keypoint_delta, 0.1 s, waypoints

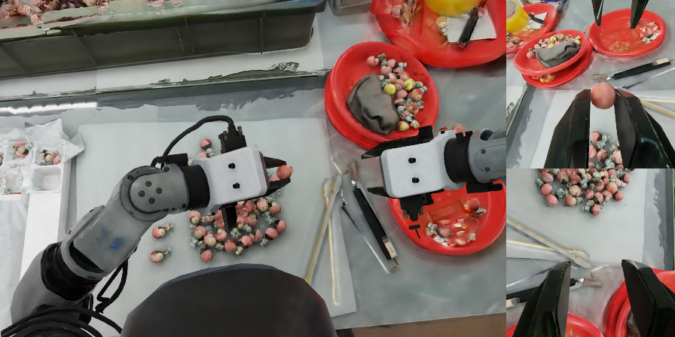R 152 525 159, -62 77 12, -15 -27 95, 36. L 33 510 152, 86 43 26, 19 21 -96, 16. Camera 675, 0 95 30, 100 0 0

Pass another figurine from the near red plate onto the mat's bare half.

R505501493515512505513508512 L479509498499495514505501484
